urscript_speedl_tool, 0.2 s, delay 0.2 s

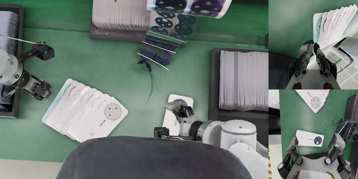R 97 953 57, -57 79 25, -1 -31 95, 108. L -270 1018 149, 40 88 -24, 76 -47 -45, 0. Camera 1058, 0 99 16, 100 0 0

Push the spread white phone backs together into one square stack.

speedl(in_tool([0.017, -0.017, 0.023, 0.17, -0.04, -0.16]), a=5) # right
rq_move(28) # right
speedl(in_tool([0.001, -0.002, -0.002, 0.01, -0.01, 0.00]), a=5) # left
rq_move(255) # left
